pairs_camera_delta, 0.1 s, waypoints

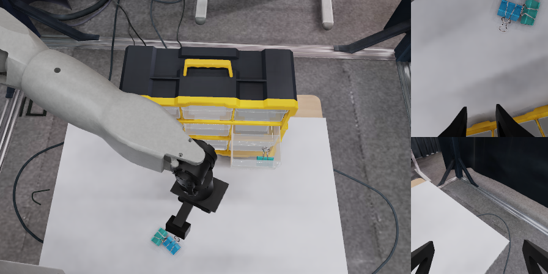R 210 308 649, 69 -41 59, 67 68 -30, 89. L -6 146 773, 7 48 87, -89 -36 27, 29. Camera 948, 0 -41 -91

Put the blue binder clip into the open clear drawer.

L: position x=-33 y=+44 z=+24 rotation rx=-4.0 ry=-1.6 rz=+10.2 grip=-1
